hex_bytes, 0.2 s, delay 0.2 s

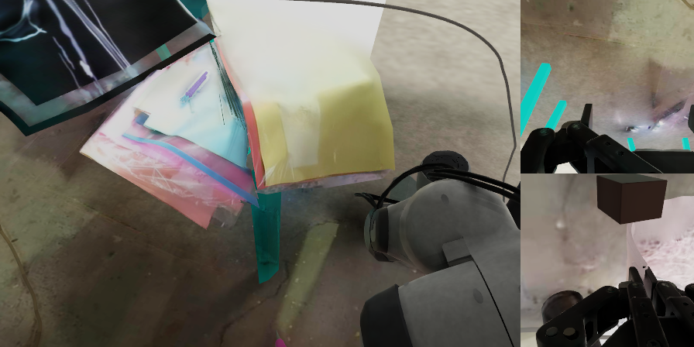R 403 787 603, 32 90 29, 29 -39 88, 8. L -500 472 569, 15 87 48, -95 -2 32, 87. Camera 870, 0 70 71, 100 0 0

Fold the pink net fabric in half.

7FE80080680A800801FF9800800800800800800015
